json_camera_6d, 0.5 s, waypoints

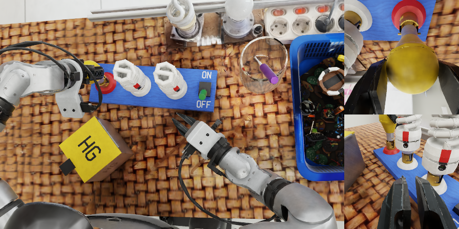R 14 10 775, -71 -57 41, 63 -78 1, 9. L -186 -97 810, 23 -17 96, -97 -6 22, 52. Camera 853, -18 -15 -97
{"right": {"position": [0.014, 0.010, 0.775], "rotation": [-0.311, -0.264, -0.913, 0.630, -0.777, 0.011], "gripper": 0.009}, "left": {"position": [-0.186, -0.097, 0.810], "rotation": [-0.024, 0.983, 0.184, -0.973, -0.065, 0.219], "gripper": 0.052}}

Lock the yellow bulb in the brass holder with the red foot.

{"right": {"position": [0.014, 0.010, 0.775], "rotation": [-0.311, -0.266, -0.913, 0.629, -0.777, 0.012], "gripper": 0.008}, "left": {"position": [-0.185, -0.096, 0.816], "rotation": [-0.027, 0.982, 0.187, -0.974, -0.068, 0.216], "gripper": 0.041}}
